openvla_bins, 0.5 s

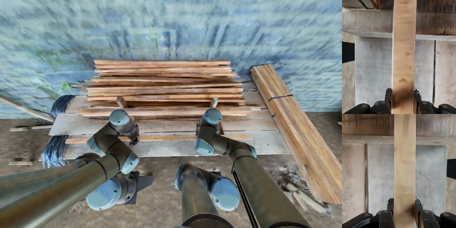R 184 161 740, 0 49 87, 3 87 -49, 28. L -229 168 735, 0 49 87, -3 -87 49, 30. Camera 826, 0 -49 -87

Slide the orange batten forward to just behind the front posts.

128 131 131 128 128 128 0 128 130 131 128 128 128 1
